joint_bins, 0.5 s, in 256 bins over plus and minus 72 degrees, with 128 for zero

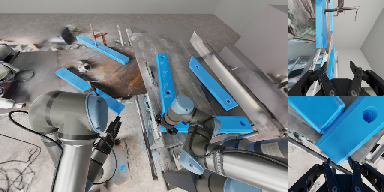R joints -41 -86 -143 -40 91 104, 314 -205 39, 0 1 -100, -81 -58 0, 60. L joints -106 -154 -142 115 72 -89, 386 43 101, 84 -54 -1, 1 -1 100, 80. Camera 149 7 705, 52 -18 -84, -19 -98 9

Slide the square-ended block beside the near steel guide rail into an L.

125 130 127 127 128 125 175 128 128 128 128 128 128 233
